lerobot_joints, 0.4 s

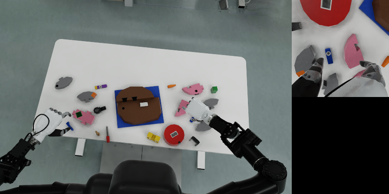R joints 76 -61 -13 92 -120 -12 12, 415 -235 93, 13 7 -99, 68 72 14, 65, tips 20 114 191, 23 193 202, -4 127 155, -24 136 149, -45 144 144. L joints -36 102 -1 -116 90 43 -17, 296 327 177, 26 -64 -72, 94 0 34, 46, tips 7 99 201, 6 178 215, 23 124 157, 41 135 149, 59 146 140. Camera 66 -23 1223, 34 1 -94, 9 -100 2
{"right_j1.pos": 75.6, "right_j2.pos": -60.6, "right_j3.pos": -12.6, "right_j4.pos": 92.4, "right_j5.pos": -120.2, "right_j6.pos": -12.3, "right_j7.pos": 11.5, "right_grip.pos": 69, "right_thumb_x.pos": 20.1, "right_thumb_y.pos": 113.7, "right_thumb_z.pos": 191.2, "right_index_x.pos": 22.5, "right_index_y.pos": 193.3, "right_index_z.pos": 202.0, "right_middle_x.pos": -4.2, "right_middle_y.pos": 127.2, "right_middle_z.pos": 155.0, "right_ring_x.pos": -24.5, "right_ring_y.pos": 135.7, "right_ring_z.pos": 148.8, "right_little_x.pos": -44.7, "right_little_y.pos": 144.4, "right_little_z.pos": 143.8, "left_j1.pos": -36.2, "left_j2.pos": 101.6, "left_j3.pos": -0.9, "left_j4.pos": -115.6, "left_j5.pos": 89.6, "left_j6.pos": 43.3, "left_j7.pos": -16.6, "left_grip.pos": 48, "left_thumb_x.pos": 7.4, "left_thumb_y.pos": 99.3, "left_thumb_z.pos": 201.0, "left_index_x.pos": 5.9, "left_index_y.pos": 178.0, "left_index_z.pos": 214.9, "left_middle_x.pos": 22.6, "left_middle_y.pos": 124.0, "left_middle_z.pos": 157.2, "left_ring_x.pos": 40.7, "left_ring_y.pos": 135.4, "left_ring_z.pos": 148.8, "left_little_x.pos": 58.7, "left_little_y.pos": 145.7, "left_little_z.pos": 140.1}

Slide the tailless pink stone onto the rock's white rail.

{"right_j1.pos": 78.9, "right_j2.pos": -44.7, "right_j3.pos": -14.6, "right_j4.pos": 78.8, "right_j5.pos": -129.6, "right_j6.pos": -10.0, "right_j7.pos": 15.7, "right_grip.pos": 73, "right_thumb_x.pos": 19.9, "right_thumb_y.pos": 114.0, "right_thumb_z.pos": 191.2, "right_index_x.pos": 22.4, "right_index_y.pos": 192.9, "right_index_z.pos": 202.2, "right_middle_x.pos": -4.2, "right_middle_y.pos": 127.2, "right_middle_z.pos": 155.0, "right_ring_x.pos": -24.5, "right_ring_y.pos": 135.7, "right_ring_z.pos": 148.8, "right_little_x.pos": -44.7, "right_little_y.pos": 144.4, "right_little_z.pos": 143.8, "left_j1.pos": -36.2, "left_j2.pos": 101.6, "left_j3.pos": -0.9, "left_j4.pos": -115.6, "left_j5.pos": 89.6, "left_j6.pos": 43.3, "left_j7.pos": -16.6, "left_grip.pos": 45, "left_thumb_x.pos": 7.4, "left_thumb_y.pos": 99.2, "left_thumb_z.pos": 201.0, "left_index_x.pos": 5.9, "left_index_y.pos": 178.1, "left_index_z.pos": 214.9, "left_middle_x.pos": 22.6, "left_middle_y.pos": 124.0, "left_middle_z.pos": 157.2, "left_ring_x.pos": 40.7, "left_ring_y.pos": 135.4, "left_ring_z.pos": 148.8, "left_little_x.pos": 58.7, "left_little_y.pos": 145.7, "left_little_z.pos": 140.1}
